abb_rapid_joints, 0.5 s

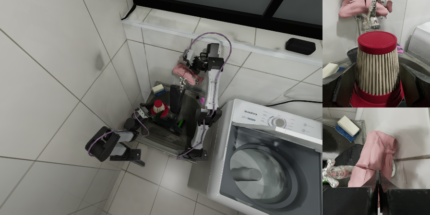R joints -7 117 142 -75 -44 -66, 475 -192 329, 54 63 -56, 84 -40 36, 0. L joints -32 78 10 86 17 -6, 265 0 207, 61 -73 29, -77 -64 1, 73. Camera -128 -37 970, 46 2 -89, 1 -100 -2
T_ROB_R: MoveAbsJ [-6.8,117.3,142.2,-75.3,-44.0,-65.5], vmax, fine, tool0;
T_ROB_R: g_MoveTo 0.0;
T_ROB_L: MoveAbsJ [-32.2,78.1,9.9,86.3,17.0,-5.8], vmax, fine, tool0;
T_ROB_L: g_MoveTo 73.1;

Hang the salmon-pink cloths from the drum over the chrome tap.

T_ROB_R: MoveAbsJ [-6.8,116.9,142.2,-75.3,-44.0,-65.5], vmax, fine, tool0;
T_ROB_L: MoveAbsJ [-32.3,77.9,9.8,87.0,16.8,-5.6], vmax, fine, tool0;
T_ROB_L: g_MoveTo 40.4;
